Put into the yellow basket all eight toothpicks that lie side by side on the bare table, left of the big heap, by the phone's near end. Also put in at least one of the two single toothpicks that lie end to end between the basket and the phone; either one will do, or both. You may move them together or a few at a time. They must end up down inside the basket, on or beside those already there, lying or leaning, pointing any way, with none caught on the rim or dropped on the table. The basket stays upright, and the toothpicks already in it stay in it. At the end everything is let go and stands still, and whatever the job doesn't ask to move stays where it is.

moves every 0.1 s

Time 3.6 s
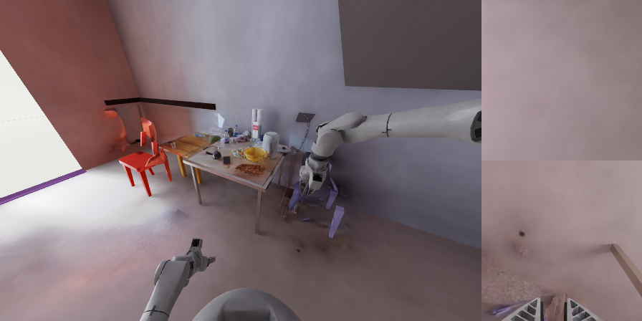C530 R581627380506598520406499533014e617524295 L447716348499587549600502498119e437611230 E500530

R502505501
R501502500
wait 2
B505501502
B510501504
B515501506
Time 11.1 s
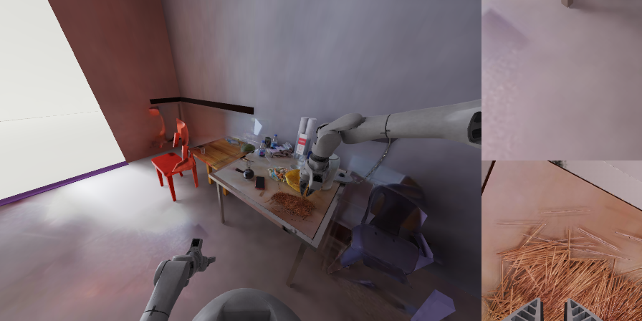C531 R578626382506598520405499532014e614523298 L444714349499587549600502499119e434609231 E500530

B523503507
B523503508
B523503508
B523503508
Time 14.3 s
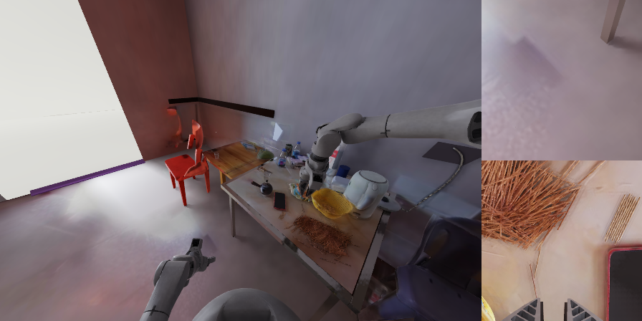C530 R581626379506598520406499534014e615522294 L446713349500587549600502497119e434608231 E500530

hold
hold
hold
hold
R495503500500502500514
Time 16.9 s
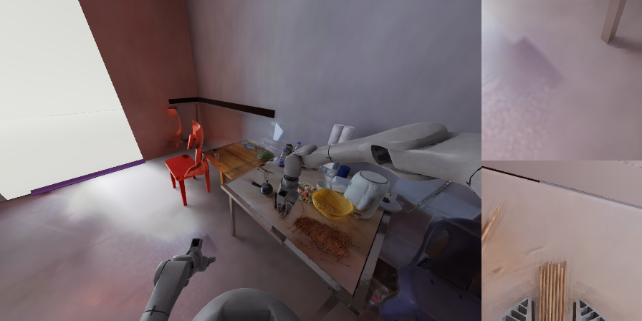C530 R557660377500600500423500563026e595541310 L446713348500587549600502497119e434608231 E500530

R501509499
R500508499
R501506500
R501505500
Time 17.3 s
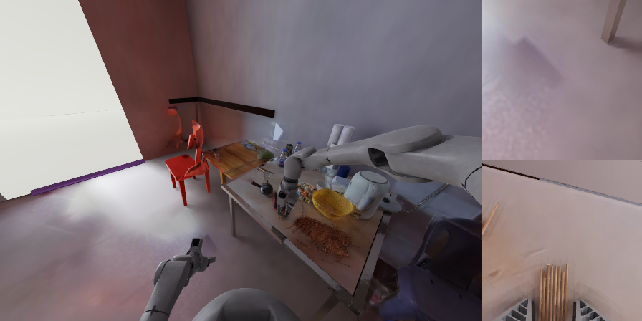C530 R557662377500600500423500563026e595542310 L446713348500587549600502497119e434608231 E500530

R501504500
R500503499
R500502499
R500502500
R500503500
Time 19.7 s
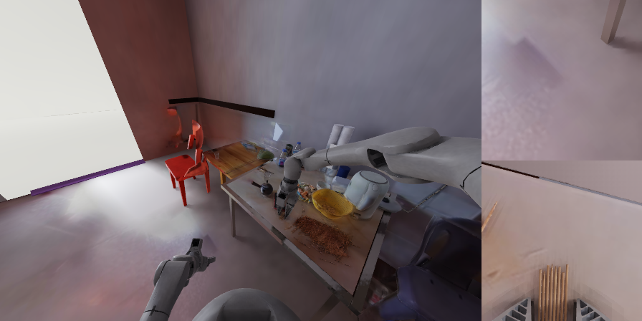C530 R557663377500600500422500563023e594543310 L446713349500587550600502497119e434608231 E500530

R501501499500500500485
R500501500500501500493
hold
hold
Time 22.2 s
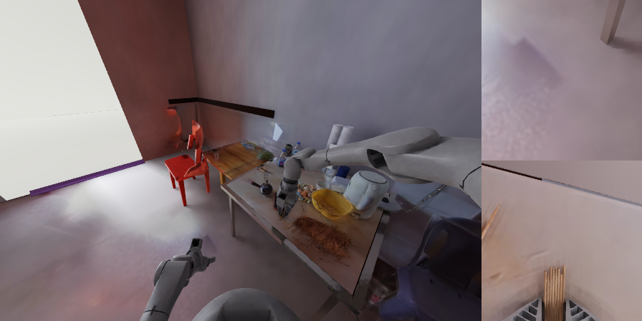C530 R557663377500600500422500563012e594543310 L446713349500587550600502497119e434608231 E500530

R501502501500501500509
R500503501
R500503501
R500503501
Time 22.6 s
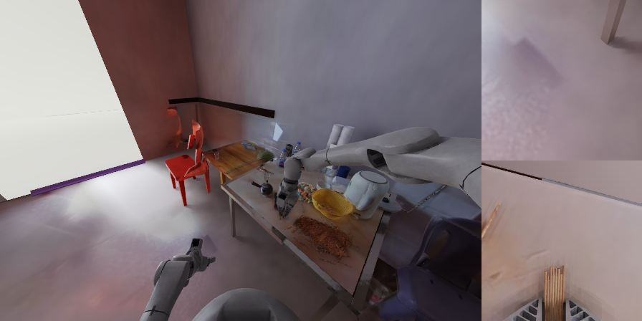C530 R557663377500600500422500563012e595543310 L446713349500587550600502497119e434608231 E500530

R500503501
R500503501
R500501501
R500498501
R500493501
R501489501 B502501505
R501486501 B502501505
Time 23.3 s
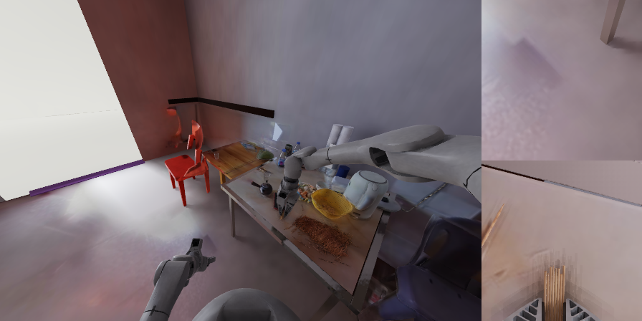C530 R557661376500600500422500563012e595541310 L446713349500587550600502497119e434608231 E500530

R500484501
R500488502
R500495502
hold
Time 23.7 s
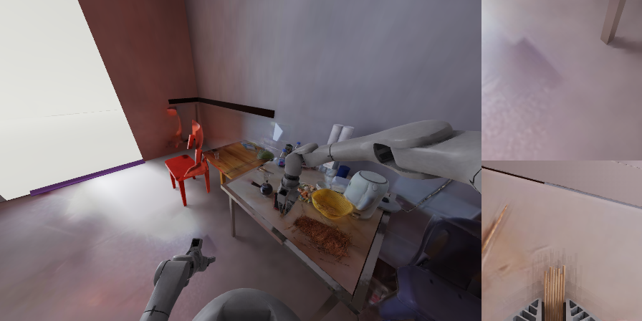C530 R558657377500600500423500563012e596539309 L446713349500587550600502497119e434608231 E500530

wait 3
R504495501
R508491502
R515485502
R519480502
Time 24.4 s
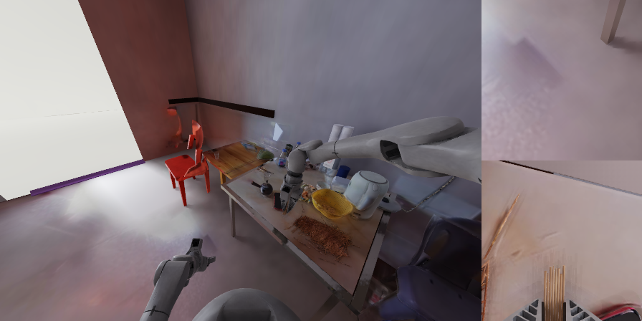C530 R562653377500600500423500564012e599537308 L446713349500587550600502497119e434608231 E500530

R527472503502497499500
R533467504504495498500
R541463506505494497500
R545463507506493496500
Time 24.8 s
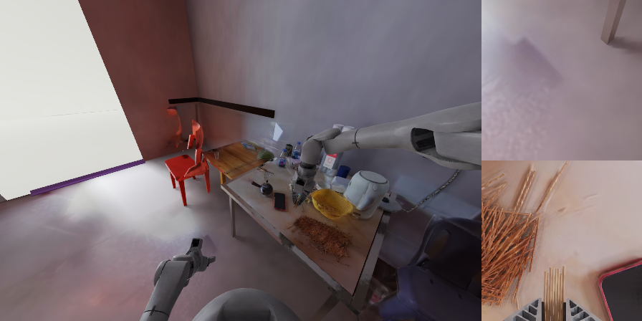C530 R576640379503600506419499558012e607529303 L446713349500587550600502497119e434608231 E500530

R551471508506493497500
R554478508506494497500
R558489507505494497500
R558495507505494497500
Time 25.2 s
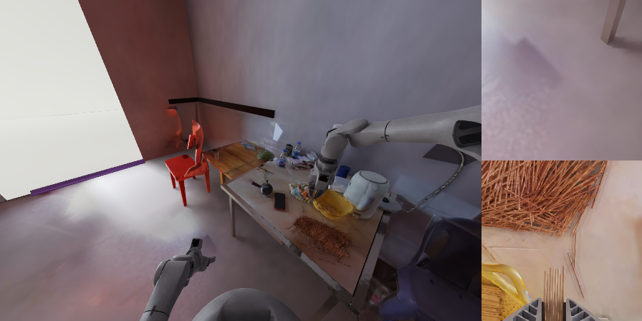C530 R598633382507599515414499550012e614526295 L446713349500587550600502497119e434608231 E500530

R560500506505494497500
R559502506505494497500
R552518504504494497500
R545532502504495498500
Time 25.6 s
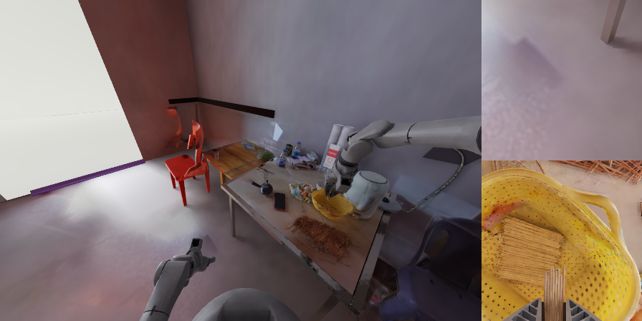C530 R620636386510597524409499542012e618529291 L446713349500587550600502497119e434608231 E500530

R527544497
R512547495
R504541497
R503534496e495521505
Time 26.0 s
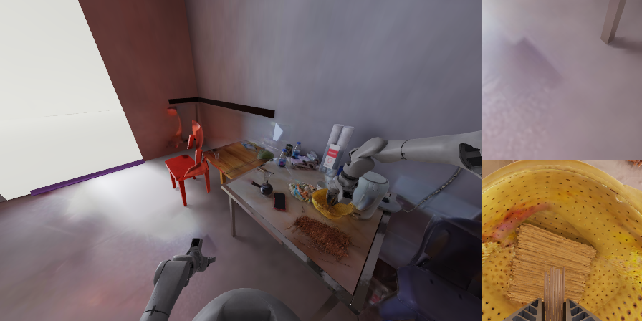C530 R625651385510596525409499541012e617535291 L446713349500587550600502497119e434608231 E500530

R502523497e496516503
R502518495
R502509499
R501504500
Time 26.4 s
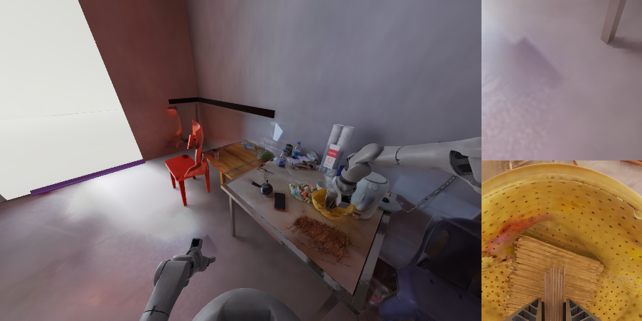C530 R625656384510596524409499541012e617539292 L446713349500587550600502497119e434608231 E500530

R501502500
R501502500
R501502500
R501502500
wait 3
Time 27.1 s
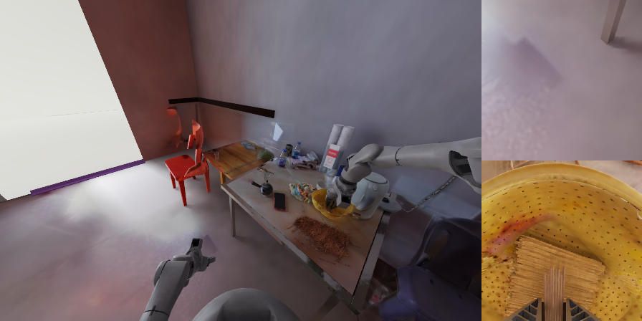C530 R625656384510596524409499541012e616539292 L446713349500587550600502497119e434608231 E500530

R500501500500500500514
R500501500500500500513
R500501500499500500507
hold
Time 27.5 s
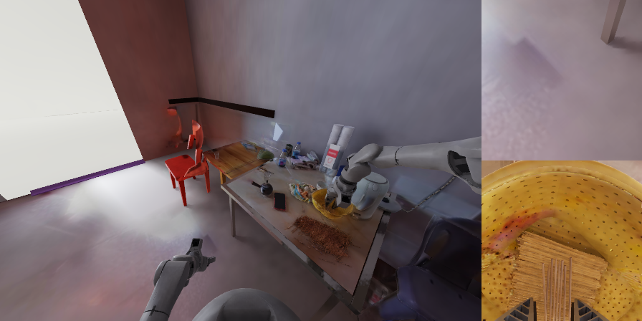C530 R626656385511596524409500541023e616539292 L446713349500587550600502497119e434608231 E500530

R498501498
R498501498
hold
hold
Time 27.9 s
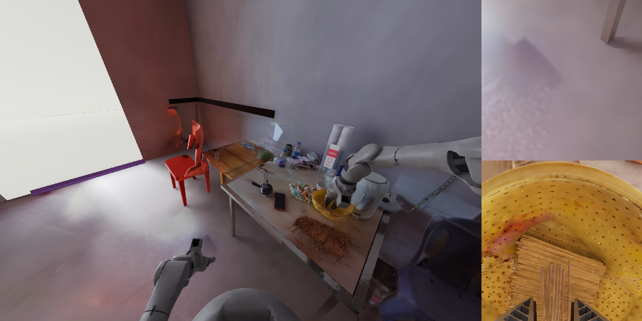C530 R626656384510597524409500541023e616539292 L446713349500587550600502497119e434608231 E500530

hold
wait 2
R500495501
R500490501
R500481501
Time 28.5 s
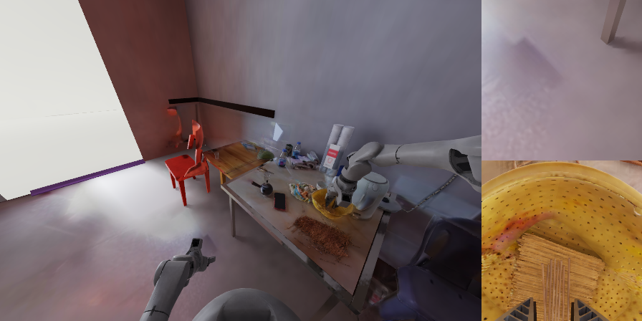C530 R626654384510597523409500541023e617538292 L446713349500587550600502497119e434608231 E500530

R500474501
R499465502501500500491
R497460502501500500491
R483459503502499500495
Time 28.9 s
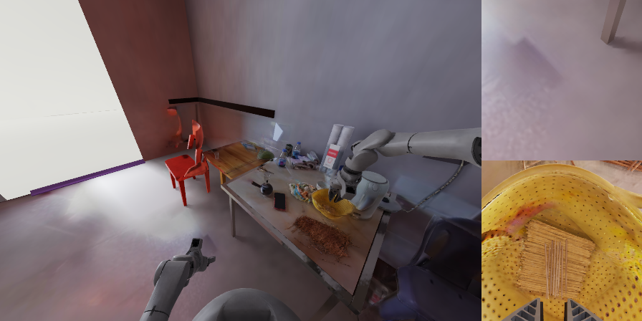C530 R624640383511597523409500541014e619533289 L446713349500587550600502497119e434608231 E500530

R470460503504498500500
R456474505509495498500
R449487505513493497500
R446496502514492497500e513512475
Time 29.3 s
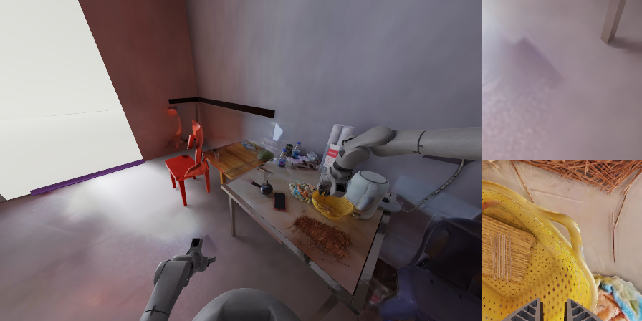C530 R606631385512592536406499533014e624530281 L446713349500587550600502497119e434608231 E500530

R447499501514492497500e509515481
R450513498512492497500
R452521498512491497500
R471536498512492497500
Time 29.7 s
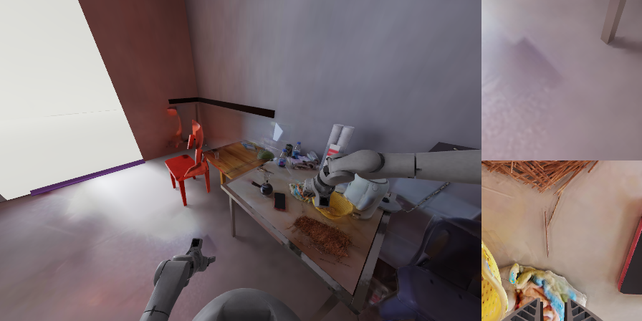C530 R588636386511583555402500521014e626536276 L446713349500587550600502497119e434608231 E500530

R489546498511493498500
R500545496505496499500
R505539496
R508529501
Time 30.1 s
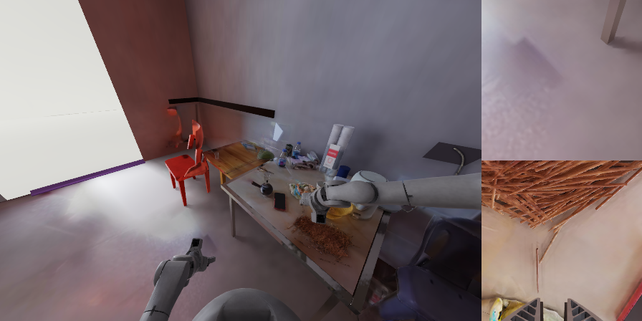C530 R588652386510579561401500516014e625542275 L446713349500587550600502497119e434608231 E500530

R508523501
R505514501
R503508501
R501504502
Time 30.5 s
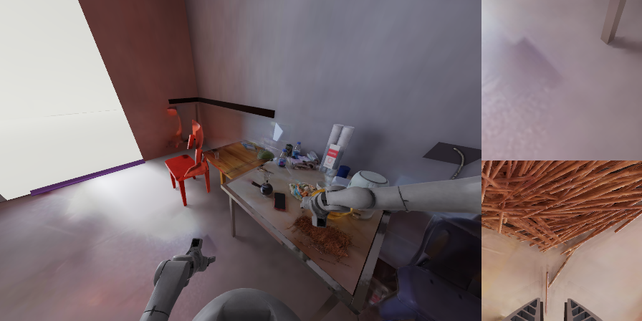C530 R590657386510579561401500516014e625544276 L446713349500587550600502497119e434608231 E500530

R500502502
hold
hold
hold
hold
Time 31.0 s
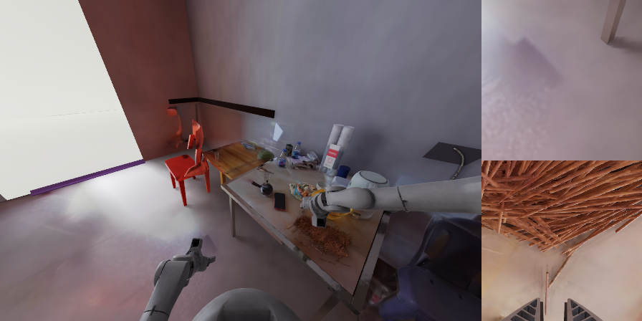C530 R590657386510579561401500516014e625544276 L446713349500587550600502497119e434608231 E500530

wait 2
R501502500
R501504501
R502505501
R502506501
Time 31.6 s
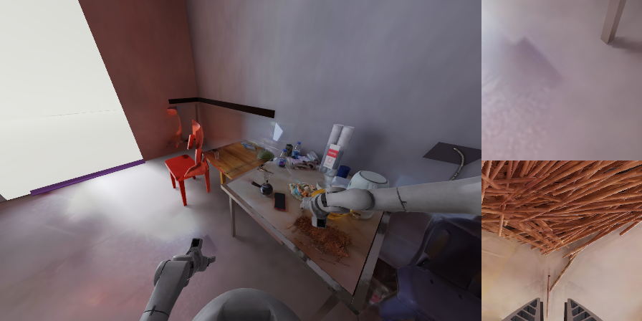C530 R590658386510579561401500516014e624544276 L446713349500587550600502497119e434608231 E500530

R502507501
R501507501
R501507501
R500506500
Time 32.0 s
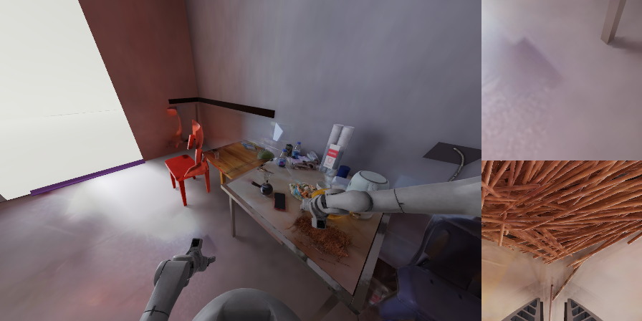C530 R591661387510579561401500516014e624545277 L446713349500587550600502497119e434608231 E500530

R500505500
R500504500
R500502500
R500502500
